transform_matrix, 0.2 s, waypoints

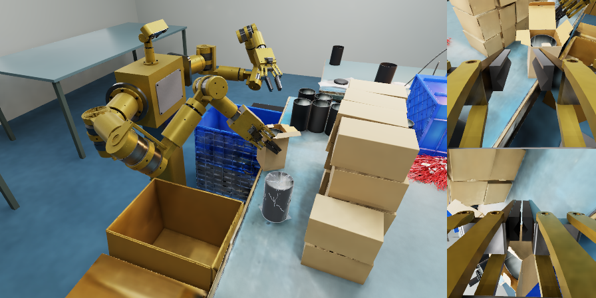R 594 -220 166, 59 39 -71, -59 -39 -71, 2. L 514 112 272, 48 -72 -50, -84 -55 0, 29. Camera 695 -1071 736, -28 78 -56, 94 34 0
right matrix: 0.547 -0.593 0.591 0.594 -0.837 -0.385 0.389 -0.220 -0.003 -0.707 -0.707 0.166; gripper: 0.002
left matrix: 0.273 -0.836 0.476 0.514 -0.418 -0.548 -0.724 0.112 0.867 -0.001 -0.499 0.272; gripper: 0.029

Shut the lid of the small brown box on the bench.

right matrix: 0.545 -0.599 0.587 0.591 -0.839 -0.383 0.387 -0.215 -0.007 -0.703 -0.711 0.179; gripper: 0.004
left matrix: 0.274 -0.836 0.476 0.515 -0.417 -0.549 -0.724 0.112 0.867 0.000 -0.499 0.272
